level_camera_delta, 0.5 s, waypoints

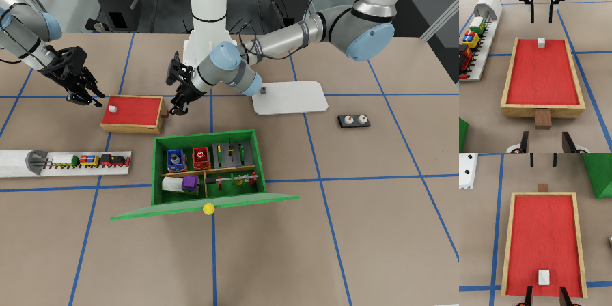R -436 598 473, 34 94 0, -1 0 -100, 37. L -180 625 471, -64 77 1, 1 0 100, 44. Camera 707, 4 91 42, 100 -5 0

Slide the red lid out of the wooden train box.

R500500500500500500501 L462545499500500500499
